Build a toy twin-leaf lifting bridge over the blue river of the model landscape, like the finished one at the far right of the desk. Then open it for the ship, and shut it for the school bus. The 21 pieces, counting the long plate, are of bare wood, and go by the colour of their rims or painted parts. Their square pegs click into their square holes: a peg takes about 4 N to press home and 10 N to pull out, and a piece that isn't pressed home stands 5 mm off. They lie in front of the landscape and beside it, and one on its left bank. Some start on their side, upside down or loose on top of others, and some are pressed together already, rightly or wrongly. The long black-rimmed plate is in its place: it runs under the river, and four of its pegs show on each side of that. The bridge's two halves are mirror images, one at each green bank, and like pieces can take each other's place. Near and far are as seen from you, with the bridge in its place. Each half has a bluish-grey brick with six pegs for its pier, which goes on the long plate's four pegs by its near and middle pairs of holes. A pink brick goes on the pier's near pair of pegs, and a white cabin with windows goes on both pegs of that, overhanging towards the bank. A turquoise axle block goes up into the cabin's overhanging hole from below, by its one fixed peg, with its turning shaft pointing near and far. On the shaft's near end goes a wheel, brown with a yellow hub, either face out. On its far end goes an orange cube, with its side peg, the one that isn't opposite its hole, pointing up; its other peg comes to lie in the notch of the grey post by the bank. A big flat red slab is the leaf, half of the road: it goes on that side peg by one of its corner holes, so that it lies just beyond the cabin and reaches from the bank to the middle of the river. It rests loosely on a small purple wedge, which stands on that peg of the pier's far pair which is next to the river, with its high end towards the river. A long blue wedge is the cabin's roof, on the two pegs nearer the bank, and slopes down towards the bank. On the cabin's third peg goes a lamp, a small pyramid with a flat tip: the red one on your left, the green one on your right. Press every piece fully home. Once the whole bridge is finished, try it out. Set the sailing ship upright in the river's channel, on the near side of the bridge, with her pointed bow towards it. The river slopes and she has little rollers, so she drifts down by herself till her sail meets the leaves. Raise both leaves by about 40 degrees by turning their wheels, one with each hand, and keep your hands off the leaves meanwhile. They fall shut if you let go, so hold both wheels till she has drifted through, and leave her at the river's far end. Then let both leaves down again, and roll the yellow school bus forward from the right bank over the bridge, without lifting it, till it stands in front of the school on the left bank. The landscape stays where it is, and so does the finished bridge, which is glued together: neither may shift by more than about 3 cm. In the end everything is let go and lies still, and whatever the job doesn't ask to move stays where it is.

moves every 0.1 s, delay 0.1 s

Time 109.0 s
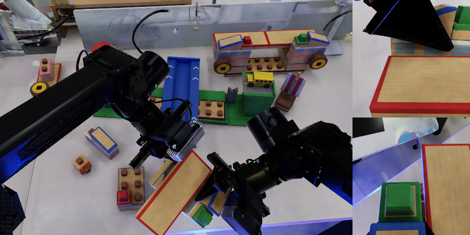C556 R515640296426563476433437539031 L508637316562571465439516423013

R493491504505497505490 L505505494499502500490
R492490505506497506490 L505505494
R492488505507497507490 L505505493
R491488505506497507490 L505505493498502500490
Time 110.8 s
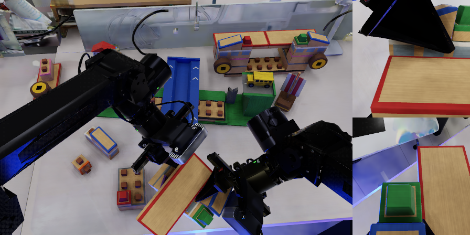C556 R515640296426563476433436538031 L509637316562571466439516423031

hold
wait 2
L491491505
R499500501 L481482510500498500500
R504503501499501500490 L469483510498490500500
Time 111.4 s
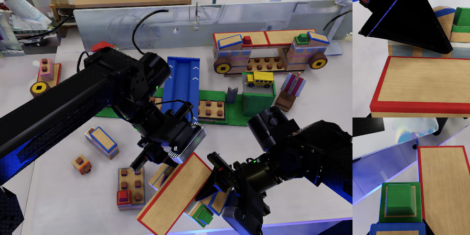C556 R514640296426563476433436537031 L506635317562571466440516422031

R508506502498502500490 L462488506497483500500
R510503514493507499490 L459492503498475499500
R510500526489512498490 L458497503498470498500
R509496536487516498490 L459500504498468498500
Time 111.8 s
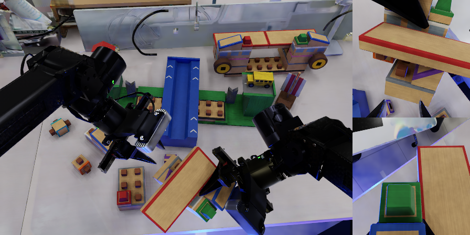C556 R517640300425562478435437543031 L491632317569570480460513409031

R509493539485518498490 L458502506497467498500
R509493539483519498490 L457502506497466499500
R509493539482519499490 L456503506498466500500
R509493539482519499490 L455503506498466500500
